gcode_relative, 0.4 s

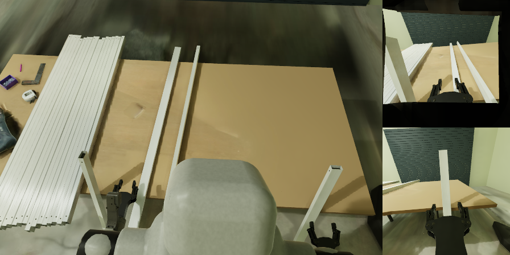R 208 -419 57, 99 2 12, 2 -100 0, 71. L 283 308 108, 98 1 -18, 1 -100 0, 43. Camera -69 36 1072, 54 5 -84, 9 -100 0

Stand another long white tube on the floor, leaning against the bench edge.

T1 G91 G1 X0.0 Y0.0 Z0.0 A0.0 B0.0 C0.0 S72.4
T2 G91 G1 X55.1 Y-22.0 Z0.9 A0.3 B5.3 C-0.3 S44.5
